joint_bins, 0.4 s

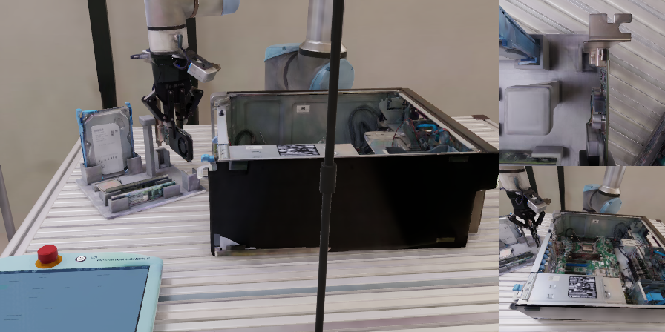R joints 28 -93 126 -124 -87 -91, 311 -293 116, 3 2 -100, -45 89 0, 15. Camera 1336 -261 463, -92 11 -39, 12 99 -1

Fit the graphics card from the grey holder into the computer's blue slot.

128 129 128 127 128 128 0
